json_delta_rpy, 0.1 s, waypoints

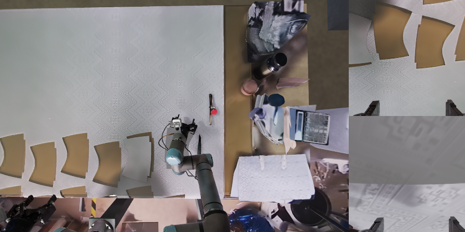R 701 -183 33, 67 -22 -71, 31 95 0, 87. L 379 389 424, 48 0 -88, -2 100 -1, 88. Camera 672 -148 1150, 3 3 -100, 0 -100 -3

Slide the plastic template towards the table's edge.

{"right": {"position": {"x": 0.1, "y": -0.7, "z": -10.9}, "rotation": {"roll": 0.1, "pitch": 0.5, "yaw": 0.2}}}
